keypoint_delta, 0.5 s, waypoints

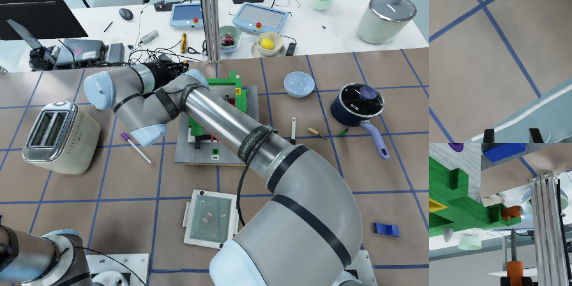R -130 494 507, 46 50 73, -85 0 53, 11. L -781 458 -268, 0 100 -1, 87 0 -49, 28. Camera 795, -5 91 41, 100 6 0

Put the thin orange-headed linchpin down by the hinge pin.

R500507501492500506511500495 L500500499496500502504500498
